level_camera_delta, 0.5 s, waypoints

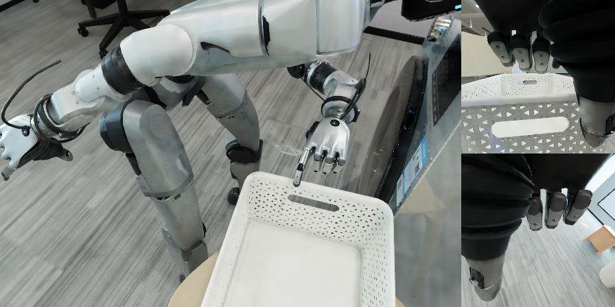R -341 453 396, -5 90 43, 92 -13 37, 86, tips -17 -67 134, -18 -176 117, 3 -97 80, 17 -99 74, 32 -101 70. L 144 495 398, -29 90 -33, -32 -42 -85, 80, tips -23 59 135, -19 163 127, 4 95 83, 18 96 79, 32 99 76. Camera 1094, 0 74 67, 100 0 0

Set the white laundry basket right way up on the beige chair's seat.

R500500500 L509476518488498505504t500500500i500500500
